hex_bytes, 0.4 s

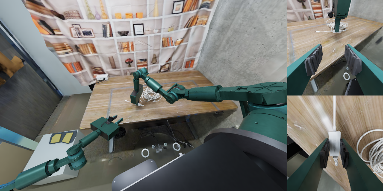R -53 650 551, -1 100 1, 35 -1 94, 21. L -179 596 360, 46 41 79, 87 -3 -49, 44. Base. Head -24 45. Camera 726, 0 71 71, 100 0 0

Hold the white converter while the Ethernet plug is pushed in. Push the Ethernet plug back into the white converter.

80B82B8EC7E180C388FFF8008008008008008006F0800800800800800
